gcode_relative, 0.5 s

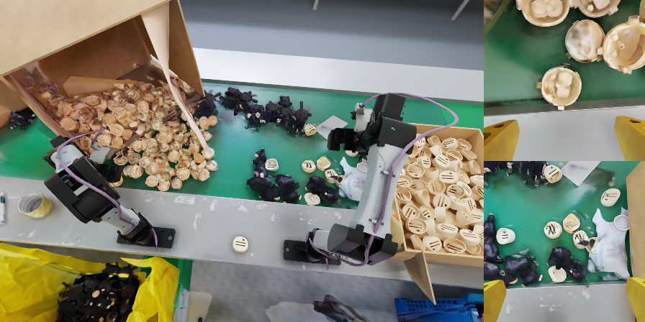R 276 -350 308, 47 -2 -88, -2 -100 1, 94. L 197 490 71, 22 -3 -98, -2 -100 2, 76. Camera -164 -44 939, 48 3 -88, 9 -100 2

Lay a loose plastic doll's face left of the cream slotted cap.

T2 G91 G1 X10.6 Y2.1 Z-59.8 A0.3 B4.2 C-0.1 S75.4
